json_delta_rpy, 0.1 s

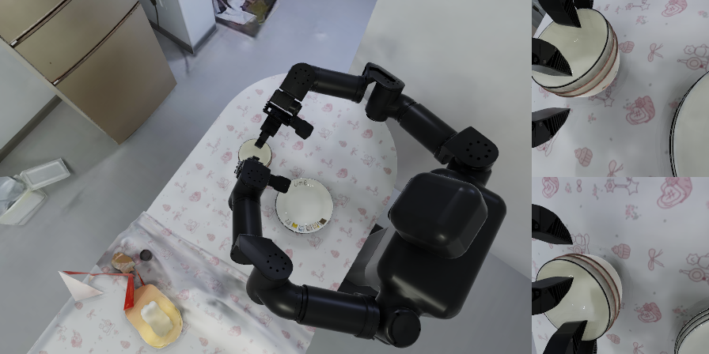R 577 -96 80, 21 33 -92, -17 94 29, 41. L 554 20 74, 30 -24 -92, -17 94 -30, 40. Camera 285 313 1278, 16 -24 -96, -84 -55 0

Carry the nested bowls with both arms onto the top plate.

{"right": {"grip": 0.44}, "left": {"position": {"x": -0.1, "y": -0.2, "z": 0.3}, "rotation": {"roll": -0.1, "pitch": -0.1, "yaw": 0.1}, "grip": 0.44}}
